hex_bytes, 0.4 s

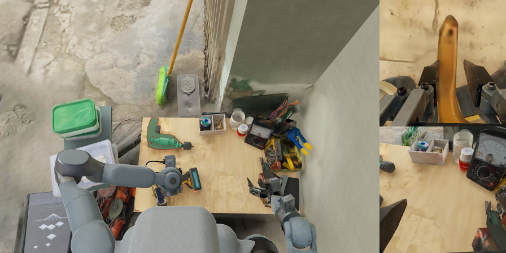R 298 1100 249, -25 57 79, 96 1 30, 101. L -79 1267 304, -3 94 34, 100 0 7, 28. Camera 1326, 0 92 39, 100 0 0

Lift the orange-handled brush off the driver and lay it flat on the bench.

8008008008008008000008118137E9800800800FFF
